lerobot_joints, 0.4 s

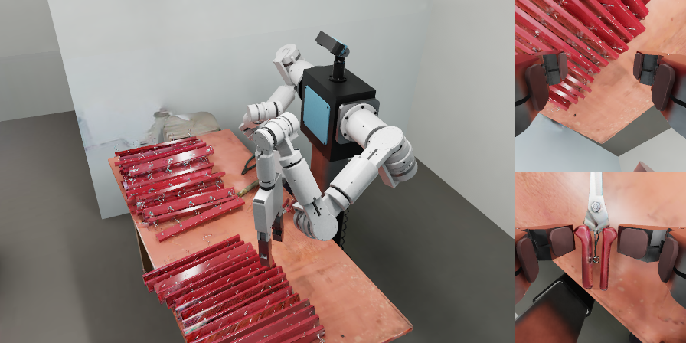R joints 150 -115 32 83 -129 112 38, 240 81 50, 0 22 -97, 74 -66 -15, 26. L joints -148 -74 113 -107 -70 148 -22, 436 430 204, -9 -2 -100, -67 -73 7, 102. Camera 871 1474 1298, -28 -78 -56, -94 34 0
{"right_j1.pos": 149.7, "right_j2.pos": -115.3, "right_j3.pos": 31.6, "right_j4.pos": 83.1, "right_j5.pos": -129.3, "right_j6.pos": 112.2, "right_j7.pos": 38.1, "right_grip.pos": 26, "left_j1.pos": -148.3, "left_j2.pos": -73.7, "left_j3.pos": 113.4, "left_j4.pos": -107.0, "left_j5.pos": -70.1, "left_j6.pos": 148.1, "left_j7.pos": -22.3, "left_grip.pos": 100}

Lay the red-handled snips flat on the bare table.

{"right_j1.pos": 152.1, "right_j2.pos": -115.4, "right_j3.pos": 28.2, "right_j4.pos": 81.1, "right_j5.pos": -126.5, "right_j6.pos": 106.9, "right_j7.pos": 50.9, "right_grip.pos": 15, "left_j1.pos": -148.3, "left_j2.pos": -73.7, "left_j3.pos": 113.4, "left_j4.pos": -107.0, "left_j5.pos": -70.1, "left_j6.pos": 148.1, "left_j7.pos": -22.3, "left_grip.pos": 100}
